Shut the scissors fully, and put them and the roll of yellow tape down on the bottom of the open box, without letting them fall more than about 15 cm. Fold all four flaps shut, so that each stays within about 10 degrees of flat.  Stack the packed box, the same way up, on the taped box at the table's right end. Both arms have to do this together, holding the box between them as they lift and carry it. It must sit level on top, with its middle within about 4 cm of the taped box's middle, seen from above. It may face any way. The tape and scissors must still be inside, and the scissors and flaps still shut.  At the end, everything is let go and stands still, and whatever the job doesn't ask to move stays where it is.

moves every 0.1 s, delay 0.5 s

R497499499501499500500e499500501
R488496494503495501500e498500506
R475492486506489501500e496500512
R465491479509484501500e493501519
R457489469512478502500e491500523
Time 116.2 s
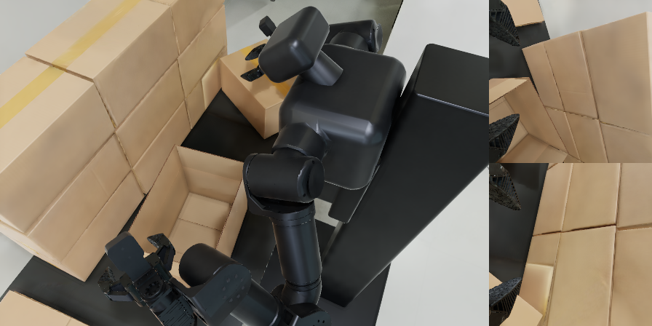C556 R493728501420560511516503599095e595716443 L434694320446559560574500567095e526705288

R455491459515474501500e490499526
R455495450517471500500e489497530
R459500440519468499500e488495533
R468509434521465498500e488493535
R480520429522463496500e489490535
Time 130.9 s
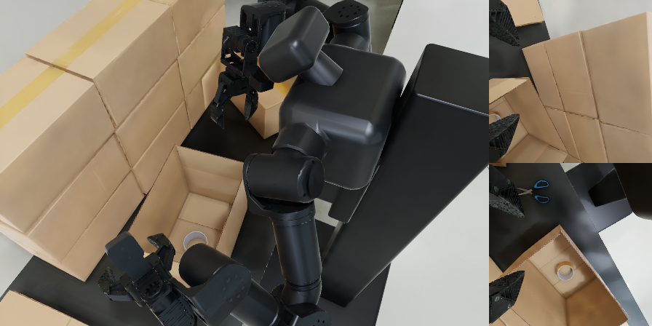C556 R492703413493596473419479445079e532663502 L434694320446559560574500567095e526705288

R506522508502500499500
R510531512503500498500e517499509
R511533513503500499500e519498510
R511532515504500499500
R511532514503500498500
R511534513503500498500
R511535514503501498500
R509523509
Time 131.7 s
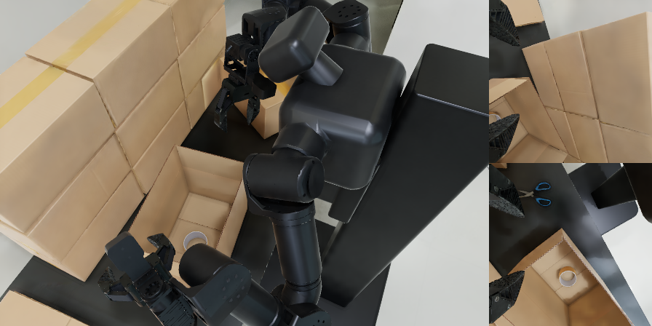C556 R494712416493597476419480444080e536663504 L434694320446559560574500567095e526705288

R509523510502500498500
R508529512503500499500
R512535514503501498500
R509524509
R509524510502500498500
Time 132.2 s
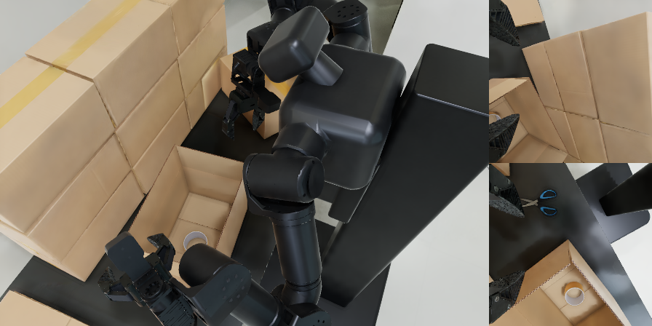C556 R499728422494598481419484443080e545665507 L434694320446559560574500567095e526705288

R508529512503500499500
R512535514503501497500
R509524509502501498500
R508523510502500499500e511510499
R509529511503500499500e512511498
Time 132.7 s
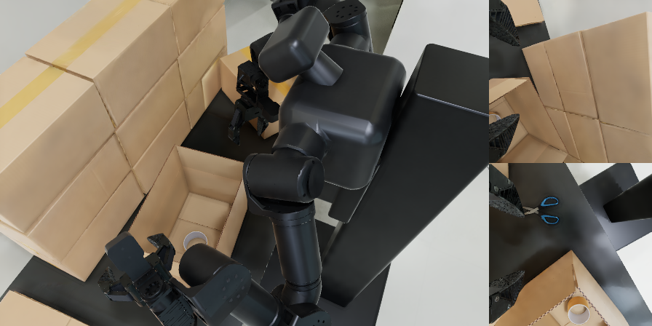C556 R502740428495599485419487443080e551667508 L434694320446559560574500567095e526705288

R513535513503501497500
R510524508
R509523510502500499500
R508529512503500500500
R513535514503501498500
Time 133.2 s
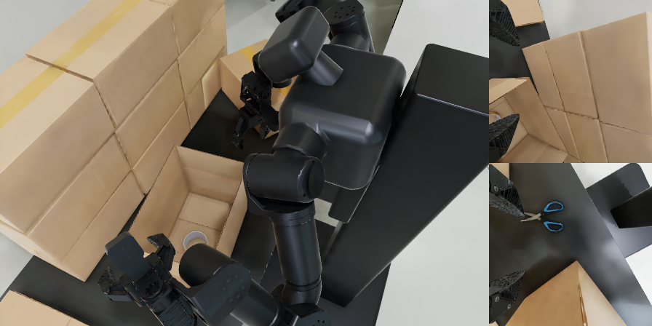C556 R506754433496599489419490442080e555671508 L434694320446559560574500567095e526705288

R509524509
R509523509502500498500
R509529511503500499500
R512535512503500498500
R510523506
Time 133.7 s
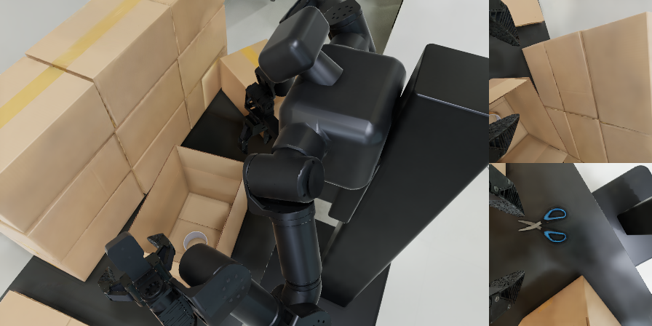C556 R509768439497600493419494442080e559674508 L434694320446559560574500567095e526705288

R507523506502499499500
R506530507
R509533507502500499500e502515493
R507530504e501516492
R504527499
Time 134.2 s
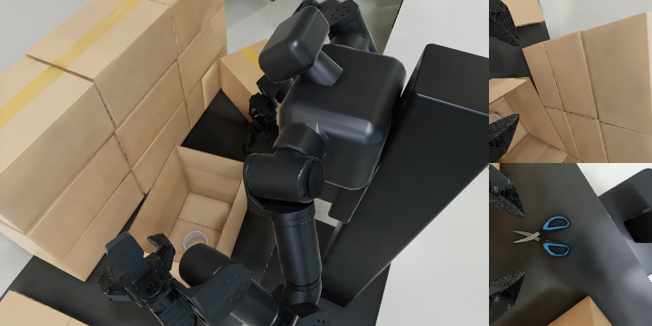C556 R514781444499600498418498443080e560677506 L434694320446559560574500567095e526705288

R501522499
R501517499
R502511498
R502509498
R501509498
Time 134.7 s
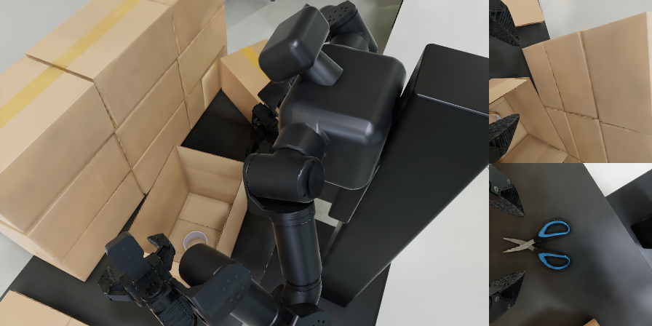C556 R516795448499600500418500443080e561682504 L434694320446559560574500567095e526705288

R501509498
R502508498
R502507498
R502507498
R501507498
